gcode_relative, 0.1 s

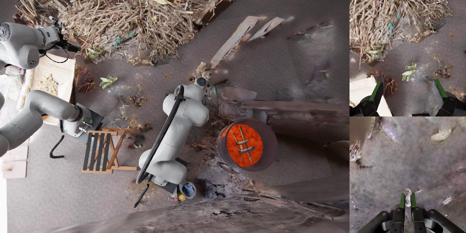R 581 -328 43, 0 0 -100, -42 -91 0, 13. L 353 412 561, 50 0 -87, -1 -100 -1, 91. Camera 91 -384 1424, 19 10 -98, 47 -88 0

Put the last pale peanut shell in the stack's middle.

T1 G91 G1 X-6.2 Y-13.5 Z24.8 A0.2 B0.0 C1.8 S0.0
